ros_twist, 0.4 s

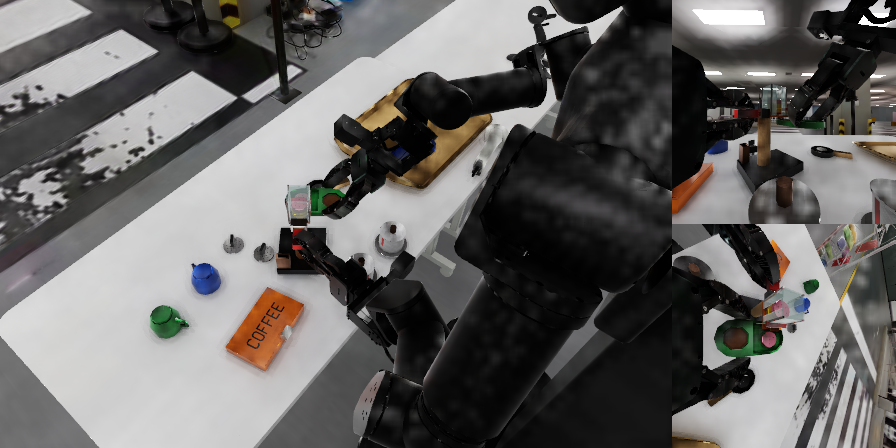R 456 5 115, 52 42 -74, 62 -78 0, 72. L 414 131 132, 99 -13 2, 2 -1 -100, 16. Camera 5 535 918, 38 -48 -79, -78 -62 0

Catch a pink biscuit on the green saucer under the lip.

right_twist: {linear: {x: 0.001, y: -0.002, z: -0.001}, angular: {x: 0.00, y: 0.00, z: 0.00}}
right_gripper: {position: 0.032}
left_twist: {linear: {x: 0.004, y: -0.002, z: 0.005}, angular: {x: 0.00, y: -0.02, z: 0.00}}
left_gripper: {position: 0.014}
